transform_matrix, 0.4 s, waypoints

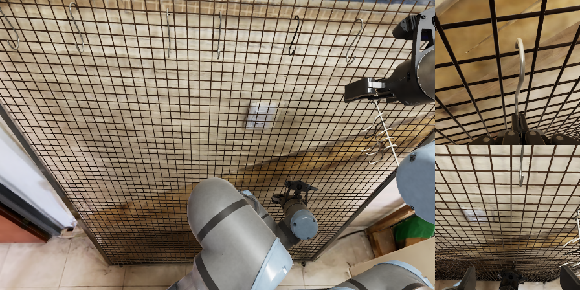R 376 -357 1542, 53 2 -85, 1 -100 -2, 87. L 428 -363 935, 63 -15 -76, -22 -98 1, 4. Camera -7 -9 1943, 56 -8 -83, -5 -100 6
right matrix: 0.850 0.014 0.527 0.376 0.002 -1.000 0.023 -0.357 0.527 -0.018 -0.849 1.542; gripper: 0.087
left matrix: 0.746 -0.216 0.629 0.428 -0.160 -0.976 -0.146 -0.363 0.646 0.009 -0.763 0.935; gripper: 0.004

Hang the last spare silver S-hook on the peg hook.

left matrix: 0.746 -0.216 0.629 0.390 -0.159 -0.976 -0.146 -0.352 0.646 0.009 -0.763 0.988; gripper: 0.000
